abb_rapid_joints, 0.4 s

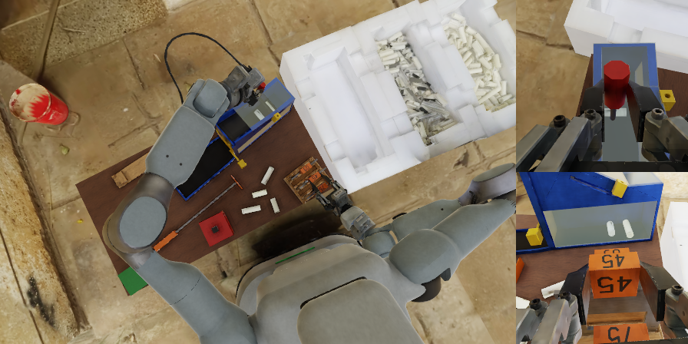R joints -28 17 -91 138 29 23 70, 276 -158 356, 88 24 -41, 27 -96 0, 40. L joints -47 -74 98 -73 -95 26 28, 605 -94 447, 18 -56 -81, -95 -31 1, 18. Camera 275 58 1493, 8 -4 -100, -38 -92 0
T_ROB_R: MoveAbsJ [-28.4,16.6,-91.3,138.1,29.0,22.6,69.8], vmax, fine, tool0;
T_ROB_R: g_MoveTo 40.0;
T_ROB_L: MoveAbsJ [-46.6,-74.2,98.0,-72.5,-94.6,25.7,28.0], vmax, fine, tool0;
T_ROB_L: g_MoveTo 17.7;

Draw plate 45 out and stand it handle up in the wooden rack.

T_ROB_R: MoveAbsJ [-29.1,18.8,-91.2,134.9,29.1,24.2,70.2], vmax, fine, tool0;
T_ROB_R: g_MoveTo 0.0;
T_ROB_L: g_MoveTo 0.0;
